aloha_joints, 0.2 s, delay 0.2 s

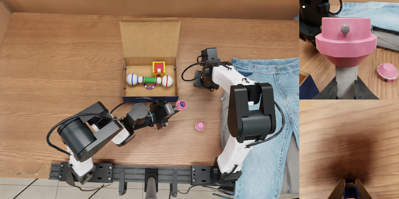R joints 7 113 67 -31 5 15, 389 -220 15, 23 -6 -97, -15 -99 2, 11. L joints -46 109 24 71 20 8, 240 -87 97, 37 -90 -24, -93 -37 -5, 16. Camera -8 6 910, 33 1 -94, 3 -100 0
[-0.798, 1.908, 0.414, 1.232, 0.357, 0.139, 0.17, 0.130, 1.973, 1.166, -0.539, 0.081, 0.254, 0.12]

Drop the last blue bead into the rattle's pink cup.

[-0.798, 1.908, 0.415, 1.232, 0.357, 0.139, 0.00, 0.151, 1.769, 1.281, -0.822, -0.022, 0.166, 0.07]
